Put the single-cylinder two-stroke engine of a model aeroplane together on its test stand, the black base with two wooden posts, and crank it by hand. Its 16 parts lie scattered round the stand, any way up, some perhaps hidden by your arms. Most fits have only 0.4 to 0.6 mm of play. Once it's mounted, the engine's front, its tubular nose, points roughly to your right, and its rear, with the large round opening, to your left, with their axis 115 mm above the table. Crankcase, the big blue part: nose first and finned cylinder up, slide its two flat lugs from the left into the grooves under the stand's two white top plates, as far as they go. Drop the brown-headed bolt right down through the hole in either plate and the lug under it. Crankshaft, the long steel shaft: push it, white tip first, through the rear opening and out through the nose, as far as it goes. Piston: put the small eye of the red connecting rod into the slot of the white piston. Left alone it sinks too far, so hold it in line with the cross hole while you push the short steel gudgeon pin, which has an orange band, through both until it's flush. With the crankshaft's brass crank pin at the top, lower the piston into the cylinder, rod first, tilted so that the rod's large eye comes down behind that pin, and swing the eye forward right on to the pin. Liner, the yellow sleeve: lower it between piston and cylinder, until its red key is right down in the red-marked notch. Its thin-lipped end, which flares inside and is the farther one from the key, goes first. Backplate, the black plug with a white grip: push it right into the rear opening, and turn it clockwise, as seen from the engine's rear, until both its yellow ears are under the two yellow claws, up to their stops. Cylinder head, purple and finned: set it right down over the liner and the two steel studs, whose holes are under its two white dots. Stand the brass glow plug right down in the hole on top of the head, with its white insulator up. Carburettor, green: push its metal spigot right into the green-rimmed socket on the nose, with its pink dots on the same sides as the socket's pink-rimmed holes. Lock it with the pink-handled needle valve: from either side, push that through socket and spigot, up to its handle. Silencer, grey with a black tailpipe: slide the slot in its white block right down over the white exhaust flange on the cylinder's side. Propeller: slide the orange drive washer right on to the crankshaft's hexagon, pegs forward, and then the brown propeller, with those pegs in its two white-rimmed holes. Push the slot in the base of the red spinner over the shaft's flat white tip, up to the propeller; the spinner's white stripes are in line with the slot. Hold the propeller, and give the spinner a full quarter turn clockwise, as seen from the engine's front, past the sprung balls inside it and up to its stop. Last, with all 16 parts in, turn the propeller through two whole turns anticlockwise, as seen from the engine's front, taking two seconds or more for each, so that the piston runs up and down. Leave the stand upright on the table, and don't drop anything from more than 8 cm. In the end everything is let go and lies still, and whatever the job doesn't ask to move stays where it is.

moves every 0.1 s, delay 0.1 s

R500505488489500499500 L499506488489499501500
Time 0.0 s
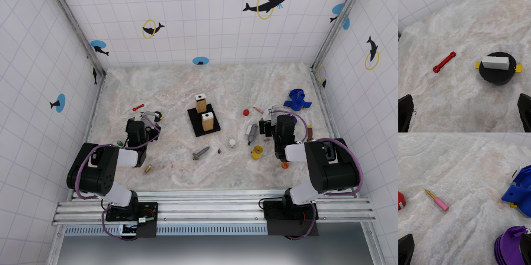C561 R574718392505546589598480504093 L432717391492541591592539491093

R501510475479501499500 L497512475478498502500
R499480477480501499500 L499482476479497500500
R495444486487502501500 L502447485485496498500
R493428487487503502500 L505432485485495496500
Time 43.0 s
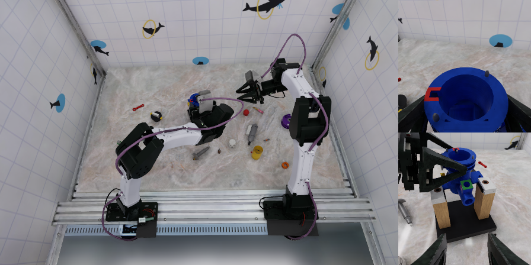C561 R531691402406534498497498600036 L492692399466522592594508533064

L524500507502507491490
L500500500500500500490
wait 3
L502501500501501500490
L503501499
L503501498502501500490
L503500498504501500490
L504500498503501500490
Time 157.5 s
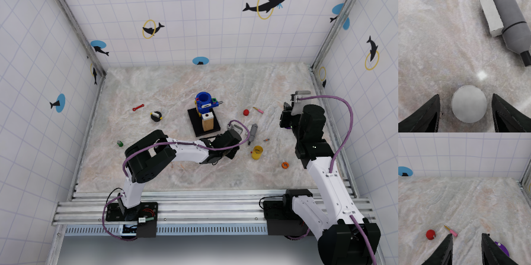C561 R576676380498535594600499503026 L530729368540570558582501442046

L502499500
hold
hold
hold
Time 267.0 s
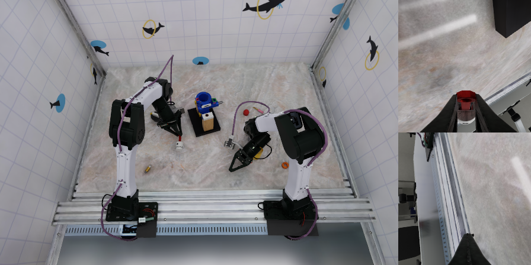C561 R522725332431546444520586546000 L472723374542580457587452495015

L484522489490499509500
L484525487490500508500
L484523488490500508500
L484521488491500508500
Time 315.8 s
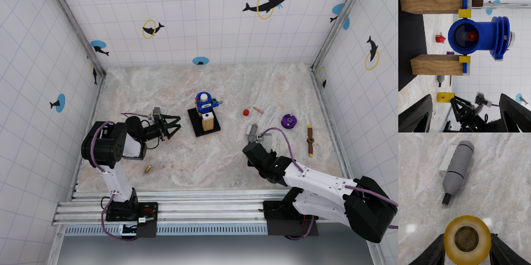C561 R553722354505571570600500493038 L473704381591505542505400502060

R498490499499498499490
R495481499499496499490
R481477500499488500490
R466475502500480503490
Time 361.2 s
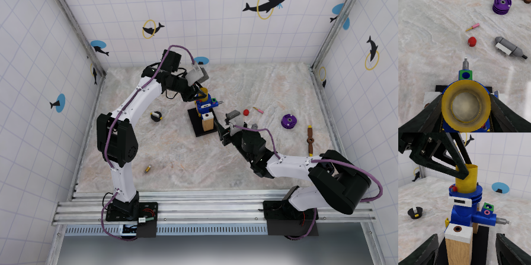C561 R514688373448510585585499552050 L500682400573564522531497405039

L500500500500500500490
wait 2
L500501500500505500490
L500502499500510500490
L500502499500514500490
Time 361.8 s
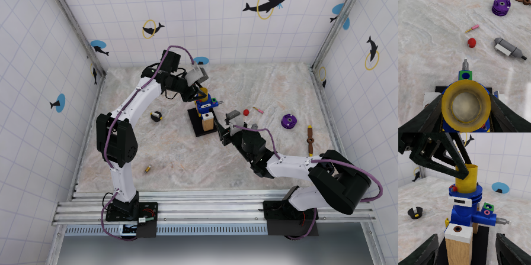C561 R514688373448510585585499552051 L500682400574564521530497405039

L500502498500517500490
L499503498501509500490
L499503497502500500490
L499503498502493500490
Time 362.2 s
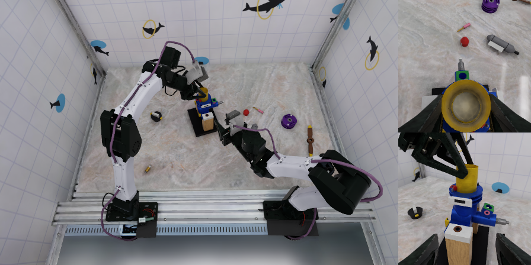C561 R514688373448510585585499552051 L500682400576564513521495402039

L499503498502489500490
L500502499501486501490
L498502500500483502490
L498502500500482503490
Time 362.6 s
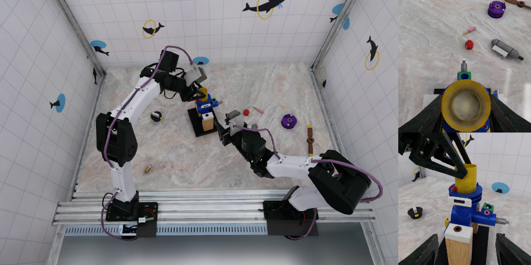C561 R514688373448510585585499552051 L500682400576561521529496404039

L498502500499481503490
L498502500499490503490
L498502500499499503490
L498502500499505503490
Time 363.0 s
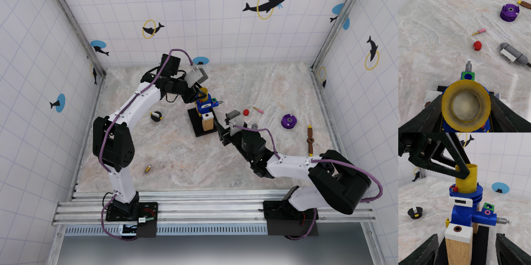C561 R514688373448510585585499552051 L500682400573562529539497408039

L499502500499510503490
L500502499499510502490
L499502498500508501490
L499502498501505500490
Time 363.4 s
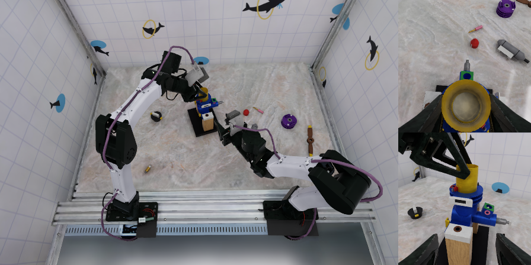C561 R514688373448510585585499552051 L500682400573564525535496406039

L500502499501504500490
L500500500500500500490
hold
hold
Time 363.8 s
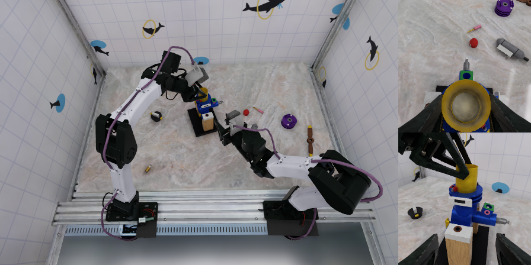C561 R514688373448510585585499552051 L500682400573564524533497406039

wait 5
L500501500501501500490
L500502500501502499490
L500504500
L500505500501503499490
L500506499501503498490
L500508499502504498490
L500510499502504498490
L500511499502504500490
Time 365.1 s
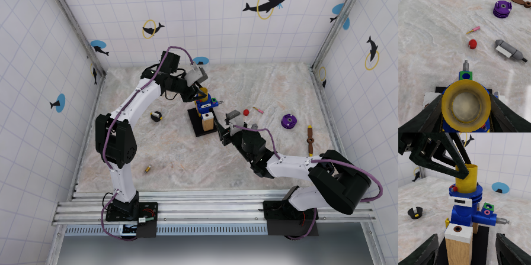C561 R514688373448510585585499552051 L500682400575562523532496405039

L500500500500500500490
hold
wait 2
L500501500500505500490
L500502499500511500490
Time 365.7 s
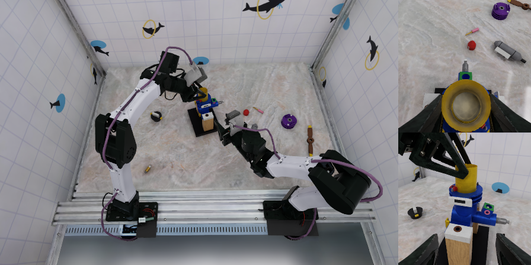C561 R514688373448510585585499552051 L500682400576561522532496405039

L500502499500516500490
L499502498501519499490
L499502498502510499490
L499502498502500499490
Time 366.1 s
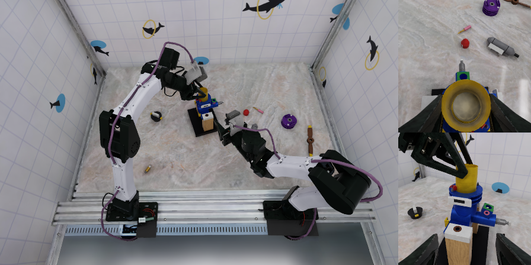C561 R514688373448510585585499552051 L500682400577562513522494403039

L500503498502492499490
L500502498502487499490
L500501499501483500490
L498501501500481501490
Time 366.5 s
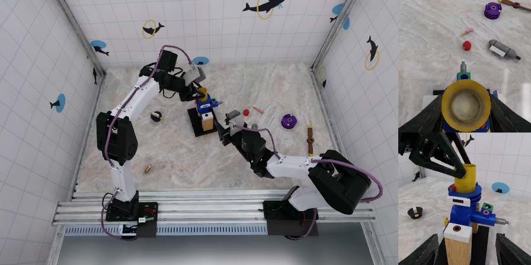C561 R514688373448510585585499552051 L499682400578560518526495404039

L498501501499479502490
L498501500499478502490
L497501500498488502490
L497501501498497502490
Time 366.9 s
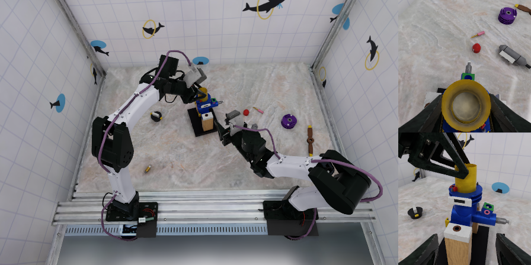C561 R514688373448510585585499552051 L500682400575559530539497408039

L498501500497505502490
L500501499498511502490
L500501498498510501490
L499502498499508500490
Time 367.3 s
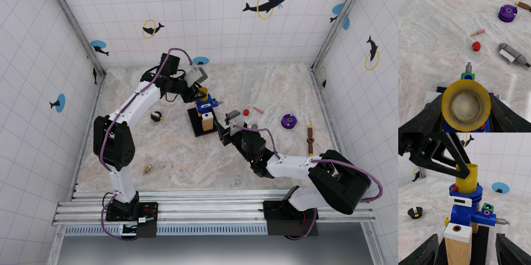C561 R514688373448510585585499552051 L500682400574561527537496407039

L499502498500505500490
L500501498500503500490
L500500500500500500490
hold
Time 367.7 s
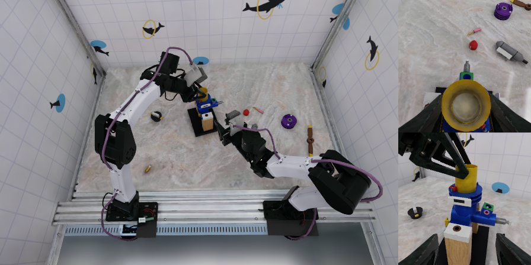C561 R514688373448510585585499552051 L500682400575561524534496406039

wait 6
L500501500501501500490
L500503500501502500490
L500504499502503500490
L500506499502504500490
L500507499502504500490
L500509499502505500490
L500510499502504500490
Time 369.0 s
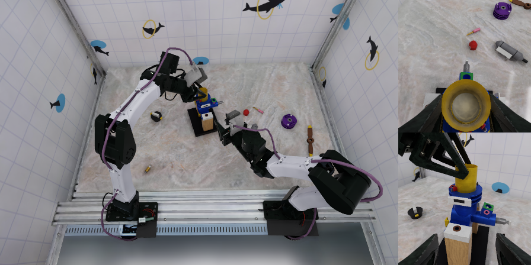C561 R514688373448510585585499552051 L500682400576561524532497405039

L500512499502504500490
L500513499501503500490
L500514499501503500490
L500516500
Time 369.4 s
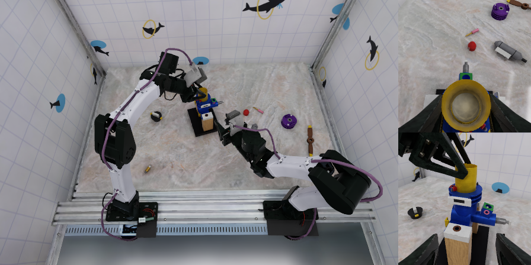C561 R514688373448510585585499552051 L500682400577560523530497405039

L500517500
L501518499
L500500500500500500490
hold
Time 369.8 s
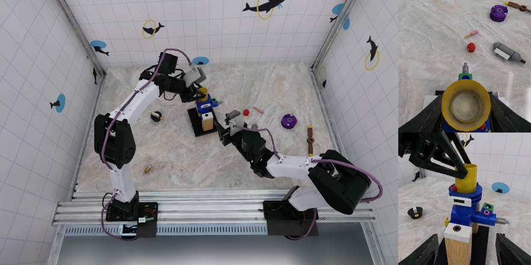C561 R514688373448510585585499552051 L500682400578559522529497404039

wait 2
L500501500500506500490
L500502499500512500490
L500502499500517500490
L499502498501520500490
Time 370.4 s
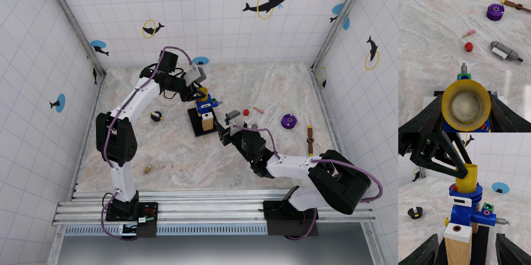C561 R514688373448510585585499552051 L500682400579560517525495403039

L499502497503510499490
L499502497504499499490
L499502497504491498490
L500501498503485500490
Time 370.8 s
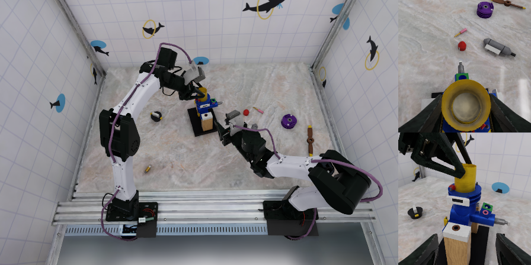C561 R514688373448510585585499552051 L499682400580559511517496402039

L500500499501481501490
L499500500500478502490
L498500500499477502490
L498500500498476502490
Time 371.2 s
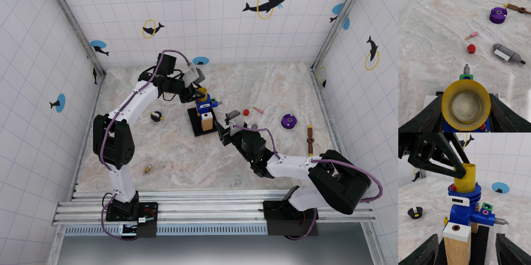C561 R514688373448510585585499552051 L499682400578557524531498405039

L497500500498487502490
L497500500498497502490
L498500500498506501490
L500500499498512501490
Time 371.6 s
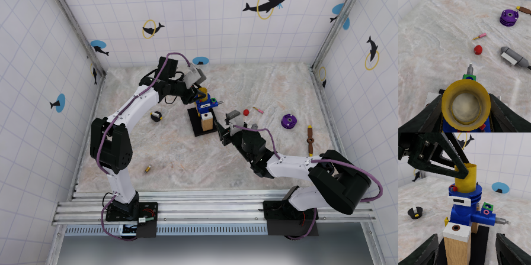C561 R514688373448510585585499552051 L500682400576558530538498408039

L500501498499511501490
L500501497500508500490
L500500497501505500490
L500500498501504500490
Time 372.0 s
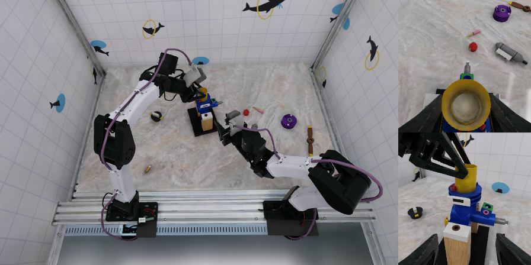C561 R514688373448510585585499552051 L500682400577560524532497405039

L500500500500500500490
hold
hold
hold
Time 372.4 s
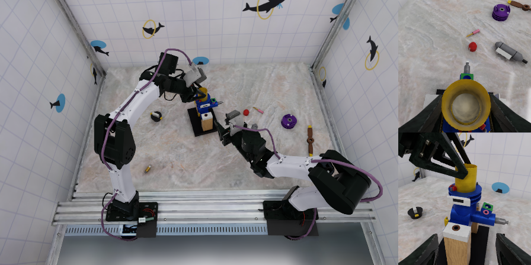C561 R514688373448510585585499552051 L500682400577560523531497405039

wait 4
L500501500500501500490
L500503500501502499490
L500504499
L500505499501503499490
L500507499501504499490
L500508499502504499490
L500510499502504499490
L500511499502504500490
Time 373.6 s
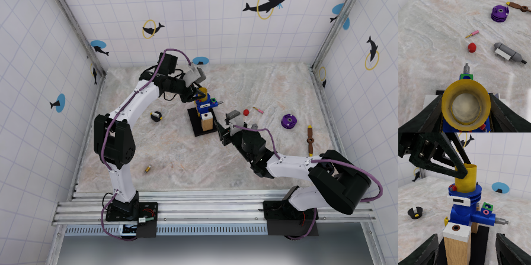C561 R514688373448510585585499552051 L499682400578558523530497405039

L500513499502504501490
L500514499502503501490
L500516499502503501490
L500500500500500500490
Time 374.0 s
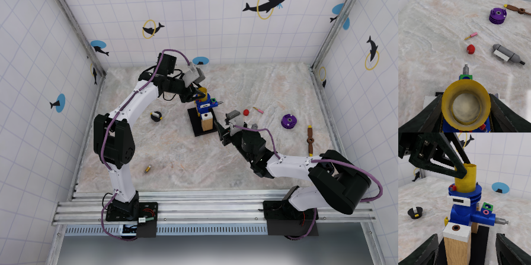C561 R514688373448510585585499552051 L499682400580556522529496404039

L500500500500500500490
hold
hold
L500501500500506501490
L500502500500513501490
